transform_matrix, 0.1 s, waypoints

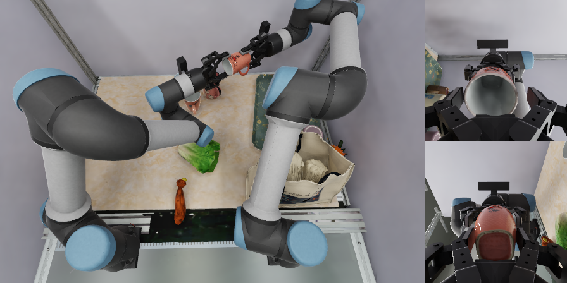R 609 -162 328, -51 86 0, 0 0 -100, 55. L 574 -103 335, 52 -85 0, -1 0 100, 85. Camera -7 -45 909, 44 0 -90, -2 -100 -1
right matrix: 0.861 0.001 -0.509 0.609 0.509 0.003 0.861 -0.162 0.003 -1.000 0.002 0.328; gripper: 0.055
left matrix: 0.855 -0.011 0.519 0.574 0.519 -0.003 -0.855 -0.103 0.011 1.000 0.003 0.335; gripper: 0.085

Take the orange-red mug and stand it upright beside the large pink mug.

right matrix: 0.862 -0.004 -0.507 0.609 0.507 0.003 0.862 -0.162 -0.002 -1.000 0.004 0.328; gripper: 0.015
left matrix: 0.855 -0.003 0.518 0.580 0.518 -0.010 -0.855 -0.116 0.008 1.000 -0.008 0.330; gripper: 0.069
